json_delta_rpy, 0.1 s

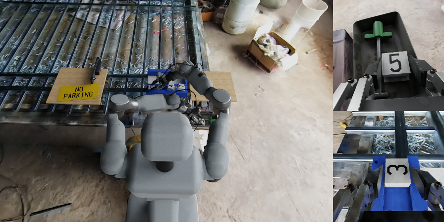R 637 102 151, -3 77 -64, 100 3 -1, 48. L 428 -265 35, -11 -72 -68, -99 16 -1, 44. Camera -197 8 1206, 51 -1 -86, 2 -100 3

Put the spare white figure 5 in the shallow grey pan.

{"right": {"grip": 0.49}, "left": {"position": {"x": 0.2, "y": -0.7, "z": 1.1}, "grip": 0.58}}
